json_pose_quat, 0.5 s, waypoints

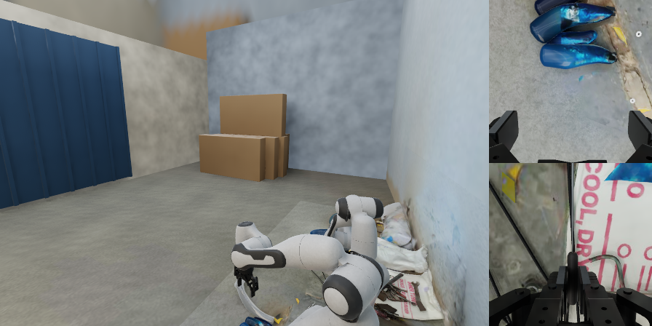R 273 -576 81, -1 1 -100, -88 -48 1, 9. L 330 230 314, -1 0 -100, -100 1 1, 85. Camera -385 840 1116, 75 -63 -21, -64 -76 0
{"right": {"position": [0.273, -0.576, 0.081], "rotation": [0.000, 0.859, -0.512, -0.007], "gripper": 0.009}, "left": {"position": [0.330, 0.230, 0.314], "rotation": [0.004, 0.705, -0.709, -0.006], "gripper": 0.085}}

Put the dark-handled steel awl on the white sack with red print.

{"right": {"position": [0.232, -0.621, 0.047], "rotation": [-0.002, 0.849, -0.529, -0.003], "gripper": 0.000}}
